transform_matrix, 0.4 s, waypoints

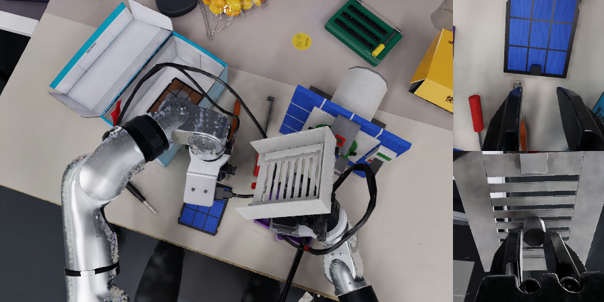R 284 -41 229, 14 65 74, -94 -16 32, 18. L 278 103 74, -18 -5 -98, -16 99 -2, 29. Camera 140 12 807, 25 11 -96, 39 -92 0
right matrix: -0.323 -0.935 0.144 0.284 0.742 -0.156 0.652 -0.041 -0.588 0.317 0.744 0.229; gripper: 0.018
left matrix: -0.971 -0.161 -0.177 0.278 -0.155 0.987 -0.049 0.103 0.183 -0.020 -0.983 0.074; gripper: 0.029

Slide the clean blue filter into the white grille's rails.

right matrix: -0.322 -0.936 0.142 0.284 0.742 -0.156 0.652 -0.041 -0.588 0.315 0.745 0.229; gripper: 0.000
left matrix: -0.980 -0.067 -0.186 0.275 -0.066 0.998 -0.007 0.101 0.186 0.006 -0.983 0.063; gripper: 0.030
